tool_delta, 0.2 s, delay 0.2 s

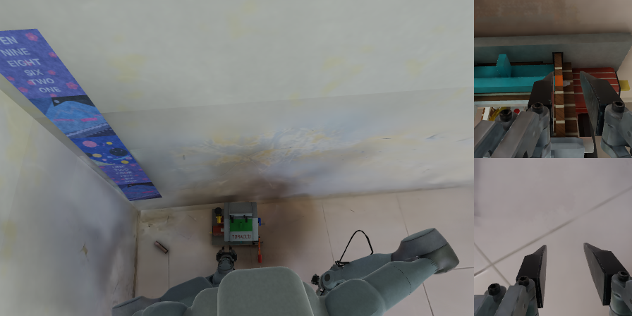R 354 1492 59, -1 100 5, -93 -2 37, 34. L -57 1496 216, -1 84 55, -100 0 -2, 22. Camera 1572, -1 91 41, 100 1 0

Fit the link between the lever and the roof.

R527456507501502512501 L500500500500500500501
